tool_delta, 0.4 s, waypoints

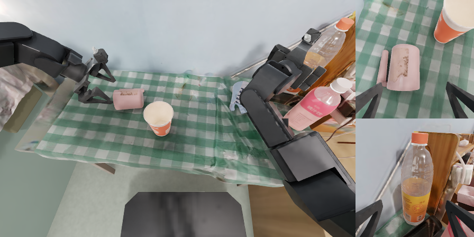R 366 322 382, 80 14 59, 59 -4 -80, 92. L -223 401 340, 59 81 3, 13 -5 -99, 94. Base. Camera 521, 0 87 50, 100 0 0

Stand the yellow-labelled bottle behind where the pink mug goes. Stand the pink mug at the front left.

R498496517490505503501 L480482492502510505499 B500500500
